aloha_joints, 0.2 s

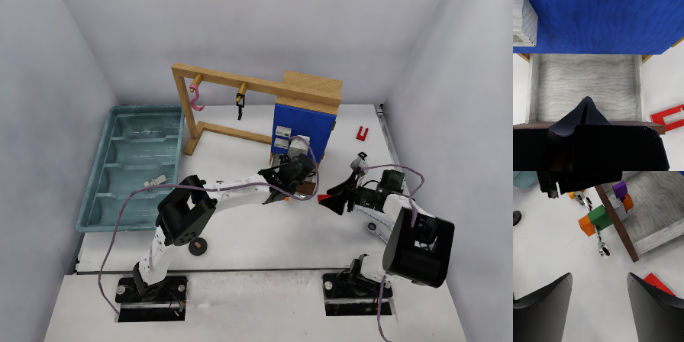R joints -21 79 30 -16 -75 -40, 256 -236 106, 46 86 -24, 76 -52 -39, 59. L joints -60 123 92 -7 -36 -26, 356 -134 116, 83 -26 -49, -28 -96 3, 0. Camera -167 10 942, 53 -2 -85, -2 -100 1
[-1.054, 2.148, 1.600, -0.116, -0.629, -0.460, 0.00, -0.373, 1.383, 0.532, -0.274, -1.307, -0.692, 0.64]

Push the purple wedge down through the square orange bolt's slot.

[-1.053, 2.154, 1.570, -0.098, -0.633, -0.457, 0.00, -0.373, 1.383, 0.532, -0.274, -1.307, -0.692, 0.64]
